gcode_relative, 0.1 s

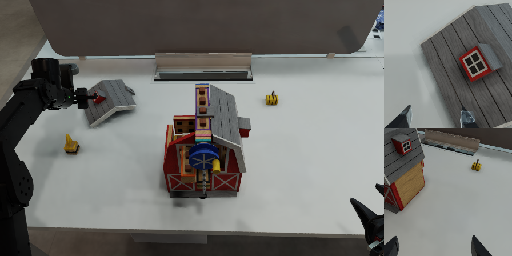R 240 -302 214, 84 44 -31, 46 -89 0, 60. L 619 395 96, 66 7 -75, 6 -100 -4, 42. Camera -1 -1 701, 64 4 -77, 2 -100 -3

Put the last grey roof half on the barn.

T2 G91 G1 X4.3 Y-2.0 Z-0.1 A-0.1 B-0.5 C0.2 S42.7
